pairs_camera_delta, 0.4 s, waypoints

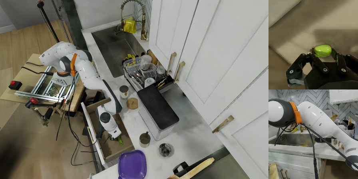R -147 367 1300, 10 56 82, 11 -83 55, 55. Camera 1092, -1 -56 -83

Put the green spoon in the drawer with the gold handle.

position x=+6 y=+6 z=+1 rotation rx=-0.3 ry=+0.2 rz=-0.5 grip=-41
